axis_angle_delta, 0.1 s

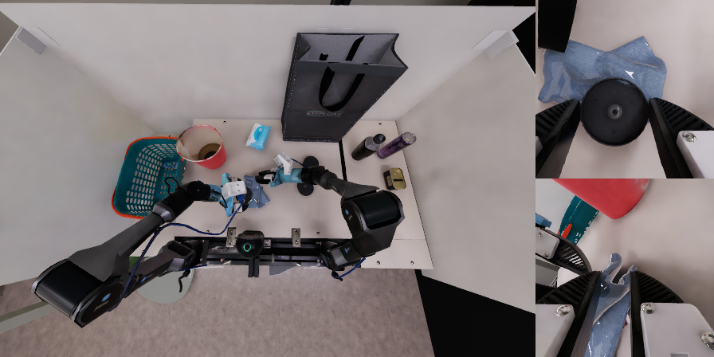R 306 13 54, 9 90 -42, 64 -38 -67, 29. L 222 80 50, 11 -50 -86, -98 -19 -2, 72. Camera 110 -25 690, 28 0 -96, 1 -100 0

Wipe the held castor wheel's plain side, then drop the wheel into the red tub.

right position: -0.6 0.0 -0.9; rotation: -0.78 0.27 0.56 1.8; gripper: 2.8
left position: -1.8 -0.2 0.1; rotation: -0.15 0.78 -0.61 2.0; gripper: 5.5
